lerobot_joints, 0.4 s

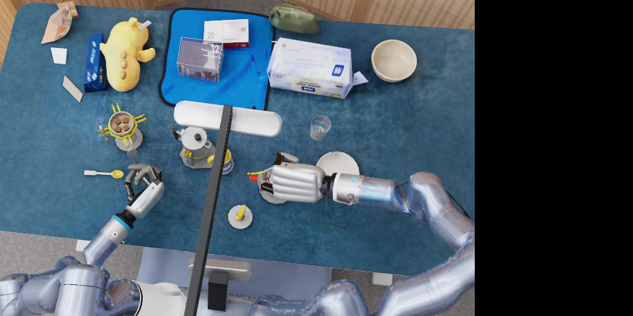R joints 34 -42 38 -107 23 -49 182, 318 -116 273, 36 7 -93, -21 98 0, 100, tips -21 69 138, -27 162 137, -27 82 75, -44 82 67, -61 88 57. L joints 2 -104 -22 -67 134 61 103, 357 253 65, 71 38 -60, 47 -88 0, 12, tips 28 97 107, 58 116 132, 54 83 87, 90 89 99, 80 91 59. Camera -82 -48 1505, 32 3 -95, 11 -99 0
{"right_j1.pos": 34.3, "right_j2.pos": -42.4, "right_j3.pos": 37.6, "right_j4.pos": -107.2, "right_j5.pos": 23.3, "right_j6.pos": -48.9, "right_j7.pos": 182.0, "right_grip.pos": 94, "right_thumb_x.pos": -21.4, "right_thumb_y.pos": 69.4, "right_thumb_z.pos": 138.5, "right_index_x.pos": -27.0, "right_index_y.pos": 161.6, "right_index_z.pos": 136.6, "right_middle_x.pos": -27.0, "right_middle_y.pos": 81.7, "right_middle_z.pos": 74.6, "right_ring_x.pos": -44.1, "right_ring_y.pos": 82.4, "right_ring_z.pos": 67.5, "right_little_x.pos": -60.5, "right_little_y.pos": 87.9, "right_little_z.pos": 56.7, "left_j1.pos": 1.7, "left_j2.pos": -104.1, "left_j3.pos": -22.0, "left_j4.pos": -66.6, "left_j5.pos": 134.3, "left_j6.pos": 61.4, "left_j7.pos": 103.4, "left_grip.pos": 12, "left_thumb_x.pos": 28.2, "left_thumb_y.pos": 97.1, "left_thumb_z.pos": 107.2, "left_index_x.pos": 58.3, "left_index_y.pos": 116.3, "left_index_z.pos": 131.6, "left_middle_x.pos": 54.2, "left_middle_y.pos": 82.8, "left_middle_z.pos": 86.7, "left_ring_x.pos": 90.1, "left_ring_y.pos": 89.1, "left_ring_z.pos": 99.4, "left_little_x.pos": 80.3, "left_little_y.pos": 90.8, "left_little_z.pos": 58.9}

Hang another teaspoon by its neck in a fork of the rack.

{"right_j1.pos": 34.3, "right_j2.pos": -42.4, "right_j3.pos": 37.6, "right_j4.pos": -107.2, "right_j5.pos": 23.3, "right_j6.pos": -48.9, "right_j7.pos": 182.0, "right_grip.pos": 98, "right_thumb_x.pos": -21.4, "right_thumb_y.pos": 70.1, "right_thumb_z.pos": 138.3, "right_index_x.pos": -27.2, "right_index_y.pos": 160.8, "right_index_z.pos": 136.7, "right_middle_x.pos": -27.0, "right_middle_y.pos": 81.7, "right_middle_z.pos": 74.5, "right_ring_x.pos": -44.1, "right_ring_y.pos": 82.4, "right_ring_z.pos": 67.5, "right_little_x.pos": -60.5, "right_little_y.pos": 87.9, "right_little_z.pos": 56.7, "left_j1.pos": 0.8, "left_j2.pos": -104.1, "left_j3.pos": -22.6, "left_j4.pos": -66.1, "left_j5.pos": 134.0, "left_j6.pos": 61.2, "left_j7.pos": 103.0, "left_grip.pos": 0, "left_thumb_x.pos": 28.3, "left_thumb_y.pos": 97.1, "left_thumb_z.pos": 107.4, "left_index_x.pos": 58.3, "left_index_y.pos": 116.3, "left_index_z.pos": 131.6, "left_middle_x.pos": 54.2, "left_middle_y.pos": 82.8, "left_middle_z.pos": 86.7, "left_ring_x.pos": 90.1, "left_ring_y.pos": 89.1, "left_ring_z.pos": 99.4, "left_little_x.pos": 80.3, "left_little_y.pos": 90.8, "left_little_z.pos": 58.9}
